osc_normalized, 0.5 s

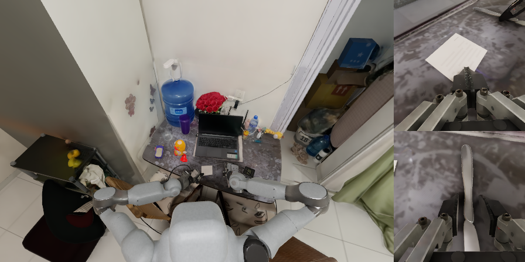R 511 -233 11, 60 0 -80, 0 -100 0, 28. L 491 -56 26, 53 -63 -57, -77 -64 0, 0. Camera -66 -2 1130, 66 -2 -75, -4 -100 -1

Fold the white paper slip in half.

[0.036, 0.194, 0.165, -0.004, 0.079, -0.041, 0.44, 0.000, 0.000, -0.002, 0.000, 0.000, 0.000, 1.00]
